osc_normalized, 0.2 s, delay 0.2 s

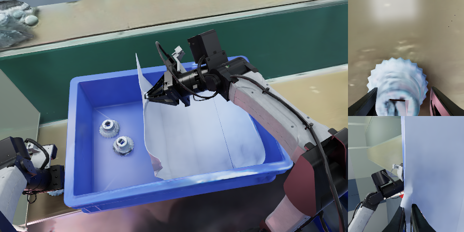R 382 -4 263, 19 87 -45, -5 -44 -89, 9. L 305 325 33, 24 -5 -97, -7 -100 3, 53. Camera 4 26 788, 50 -12 -86, -24 -97 0

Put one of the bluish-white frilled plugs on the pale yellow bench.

[0.000, 0.000, 0.000, 0.000, 0.000, 0.000, 1.00, -0.003, -0.006, 0.094, -0.005, -0.004, 0.000, -0.09]
